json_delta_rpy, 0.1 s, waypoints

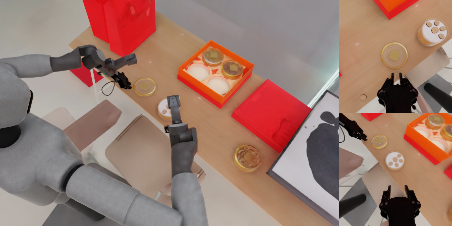R 415 -285 112, 48 32 -82, 57 -82 0, 50. L 547 50 51, 30 -37 -88, -76 -65 2, 19. Camera -52 -515 1096, 45 25 -86, 47 -88 0

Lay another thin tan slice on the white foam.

{"right": {"position": {"x": 0.2, "y": -0.4, "z": 0.4}, "rotation": {"roll": -0.1, "pitch": 0.3, "yaw": 0.1}, "grip": 0.72}, "left": {"position": {"x": -2.7, "y": -43.1, "z": 11.9}, "rotation": {"roll": -0.7, "pitch": -0.9, "yaw": -3.7}, "grip": 0.20}}
